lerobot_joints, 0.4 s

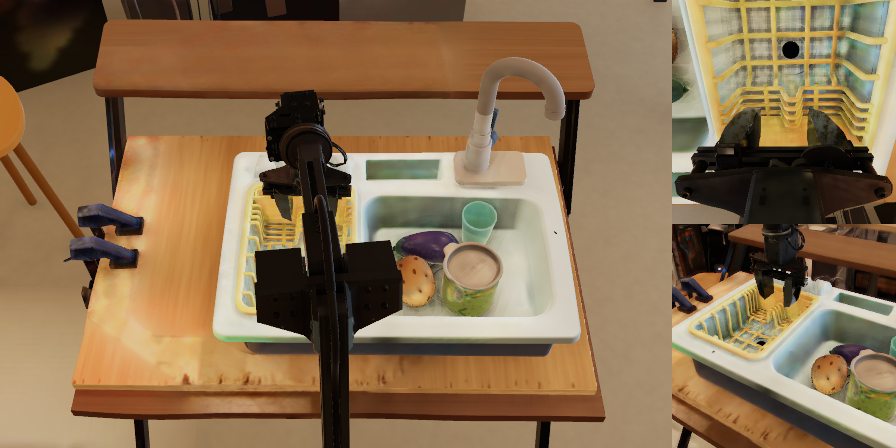R joints 5 14 1 -2 72 9, 360 22 104, 2 -1 -100, 7 100 -1, 36. Camera -229 -3 847, 60 -1 -80, -3 -100 -1
{"j1.pos": 4.6, "j2.pos": 14.5, "j3.pos": 1.0, "j4.pos": -1.7, "j5.pos": 71.7, "j6.pos": 8.8, "grip.pos": 71}

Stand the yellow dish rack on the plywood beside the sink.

{"j1.pos": 4.8, "j2.pos": 14.7, "j3.pos": 1.1, "j4.pos": -1.5, "j5.pos": 71.6, "j6.pos": 8.9, "grip.pos": 69}
